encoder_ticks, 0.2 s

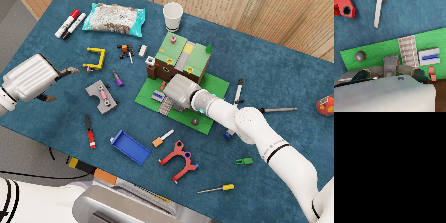R joints 52 -105 43 -64 -36 -15 -101, 382 15 56, -7 -11 -99, 28 95 -12, 20, tips -4 75 124, -2 120 131, -9 86 77, -27 86 72, -46 90 69. L joints -8 -61 8 -99 106 86 26, 259 328 185, 34 -16 -93, 84 -39 38, 95, tips -3 42 134, -3 153 143, 10 86 85, 28 87 81, 46 93 78. Camera 132 -46 767, 28 11 -95, 39 -92 0
2639,857,2541,1324,1644,1881,896,20,-4,75,124,-2,120,131,-9,86,77,-27,86,72,-46,90,69,1958,1354,2142,923,3255,3027,2343,95,-3,42,134,-3,153,143,10,86,85,28,87,81,46,93,78

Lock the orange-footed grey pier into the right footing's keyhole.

2641,874,2463,1224,1665,2077,962,0,-4,75,124,-2,120,131,-9,86,77,-27,86,72,-46,90,69,1958,1354,2142,923,3255,3027,2343,95,-3,42,134,-3,153,143,10,86,85,28,87,81,46,93,78
